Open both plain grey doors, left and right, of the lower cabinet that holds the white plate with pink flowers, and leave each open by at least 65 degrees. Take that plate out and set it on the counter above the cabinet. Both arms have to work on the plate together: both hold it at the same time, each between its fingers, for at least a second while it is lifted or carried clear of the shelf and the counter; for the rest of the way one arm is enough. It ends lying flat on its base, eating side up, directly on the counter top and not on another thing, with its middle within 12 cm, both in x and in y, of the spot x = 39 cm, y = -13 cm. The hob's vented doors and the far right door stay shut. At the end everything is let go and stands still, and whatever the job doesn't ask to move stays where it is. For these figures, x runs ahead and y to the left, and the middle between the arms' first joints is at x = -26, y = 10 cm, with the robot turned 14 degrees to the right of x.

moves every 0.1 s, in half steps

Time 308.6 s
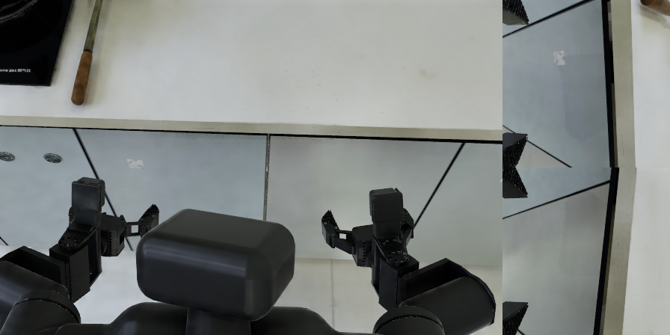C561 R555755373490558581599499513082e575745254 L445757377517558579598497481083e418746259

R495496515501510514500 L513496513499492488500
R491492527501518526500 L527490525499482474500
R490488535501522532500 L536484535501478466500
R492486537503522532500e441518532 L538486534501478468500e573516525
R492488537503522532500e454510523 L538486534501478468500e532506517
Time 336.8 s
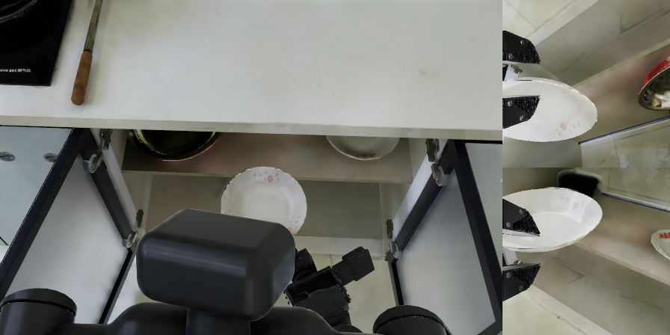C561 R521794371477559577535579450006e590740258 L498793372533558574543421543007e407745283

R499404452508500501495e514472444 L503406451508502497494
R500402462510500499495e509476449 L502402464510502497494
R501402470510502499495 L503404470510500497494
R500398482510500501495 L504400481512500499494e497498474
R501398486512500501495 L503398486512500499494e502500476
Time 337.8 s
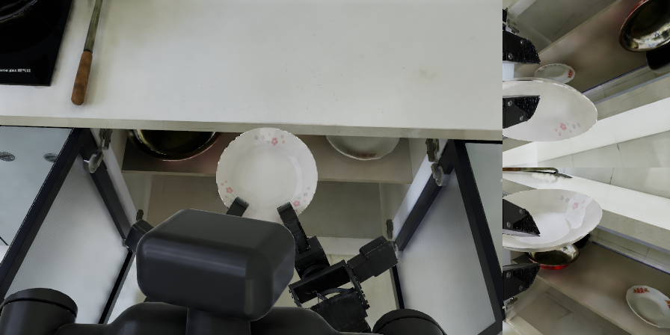C561 R521745365478545586536586464006e593735252 L499745366534544583541414529007e406744282

R507396552508498501495 L509398551508500499494e546522541
R510408573504498500495 L511410571502498498494
R513418587500498500495 L515420585498498498494
R515436589498498500495 L515438587496498498494
R514454581496500500495e482516602 L514456579494498499494
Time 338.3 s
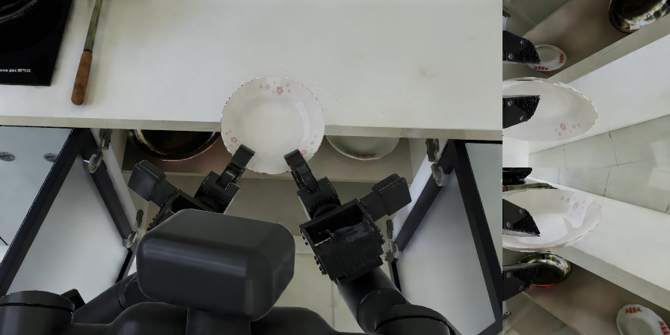C561 R524728383476548584536585462006e591741276 L502728384533547582541415532007e419747299

R514468575494500501495e479508591 L513468573492498501494e553496565
R509478547 L509478545e534496537
R509482547496500500495 L509482547496500498494
R510488561490498501495 L512488559490500499494
R514480575492498501495 L513480573490500501494
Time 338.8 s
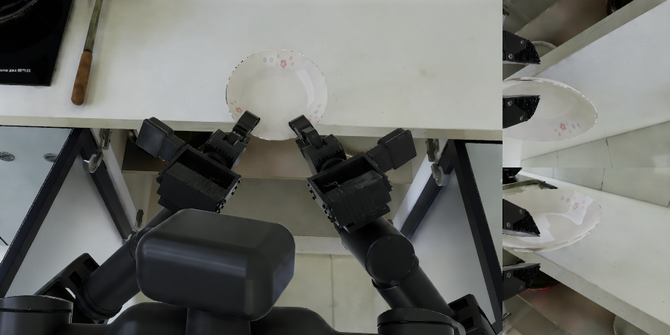C561 R526725397474554580536582457006e589741293 L504724398532553578541418539007e427745312

R509484547 L509484545
R509490547494500501495 L511490547494500501494
R512498561490500501495e508470563 L514498559490498501494e506464564
R516494577490500501495e510462573 L515492573490498499494e506452576
R514500575488500499495 L513498573488500501494
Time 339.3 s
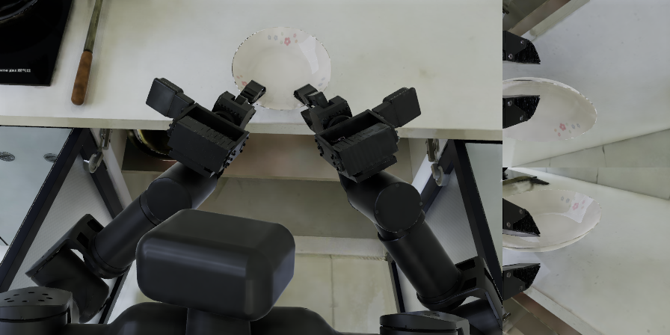C561 R529724412473560575536579450006e590735307 L507724412531560574541421547007e431737326

R516506575488500499495 L515504573488500501494
R513506571488500499495 L515504569488500501494
R509502545494500501495e512468535 L508500543494500501494e494460543
R505512532496500500495e518474520 L505510532496500500494e479466534
R505524528 L507520527
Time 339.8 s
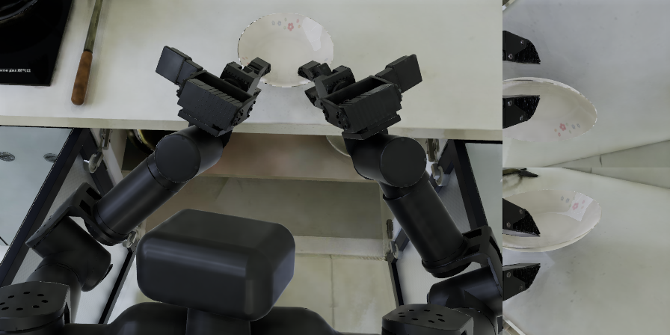C561 R531726425473565571536575445006e590728317 L509726425530565570541425552007e432729336

R505526528 L505524526496500502494
R504520522496500498495 L504518520e488478517
R504514516 L504512516e482474520
R501514510e512488503 L501512508
R500516504e518488498 L502514504
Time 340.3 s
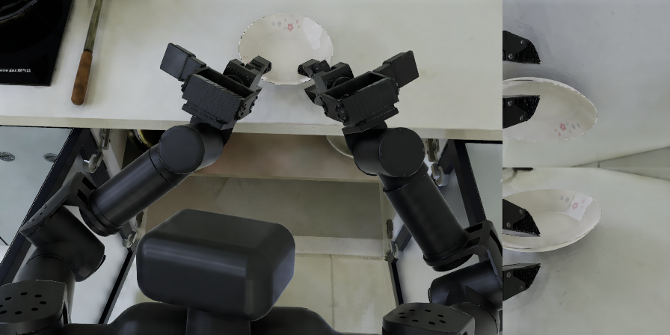C561 R532731429473567569536574443006e590727319 L509730429530566569541426553007e430726339

R502516500 L502514500
R500512500 L502512500e483484510
R500514500 L502512500e479482512
R500514500 L500512500
R500512500 L502510500
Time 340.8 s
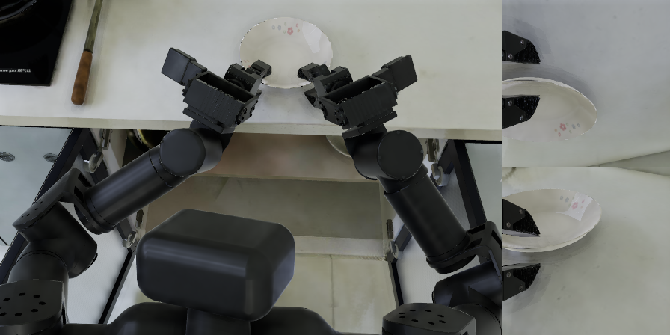C561 R532733429473567569536574443006e592726318 L509733429530566569541426553007e427724340

R500508498 L502506498
R500504498e510494499 Le494494505
Re510492499 Le494492505
hold
hold
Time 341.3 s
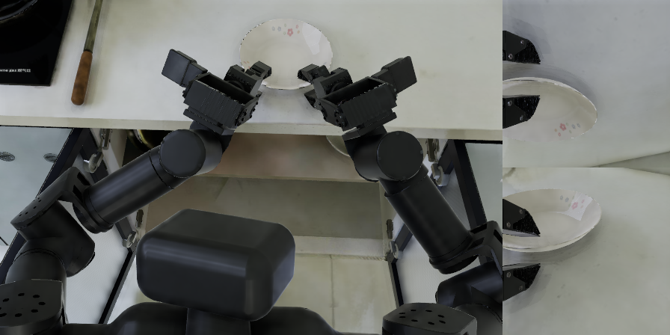C561 R532734429473567569536574443006e593726318 L509734429530566569541426553007e426723340

hold
R500502500500500500515 L502500500498502500514
R500502500500500500515 L502500500498502500514
R500500500500500500512 L500500500500500500512
R500500500500500500506 L498502502500498500505
hold
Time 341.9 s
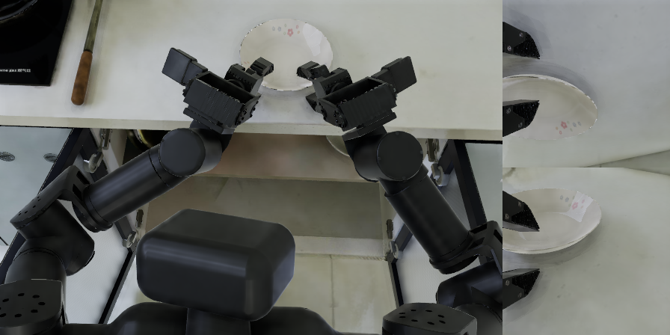C561 R532734429473567569536574443019e593725318 L510733429530566569541426553019e426723340

L498504500
L498506500
L498506500
R503492494500500500508 L495498494498500500508
R505484489500500500508 L493490489498500500508
R510472477500500500513 L486476477498500500514
R515464466500500502510 L481466470500498500511
